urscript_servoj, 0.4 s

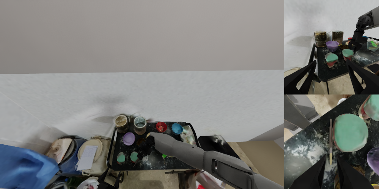R joints -32 -25 77 79 27 7 60, 384 57 16, -24 36 -90, 61 78 15, 30. L joints -48 14 1 -99 12 -36 14, 258 248 107, 96 -28 -5, -28 -96 0, 84. Torso joints -88. Base. Camera 157 59 897, 74 0 -67, 0 -100 0
servoj([-0.5616, -0.4443, 1.3425, 1.3875, 0.4786, 0.1181, 1.0446]) # right
rq_move(170) # right
servoj([-0.8363, 0.2416, 0.0118, -1.7249, 0.2061, -0.6309, 0.2459]) # left
rq_move(18) # left
set_torso([-0.088])
set_base([0.000, 0.000, 0.0000])

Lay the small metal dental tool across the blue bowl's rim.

servoj([-0.5602, -0.4407, 1.3433, 1.3872, 0.4886, 0.1186, 1.0600]) # right
rq_move(255) # right
rq_move(13) # left
set_base([0.000, 0.000, 0.0001])
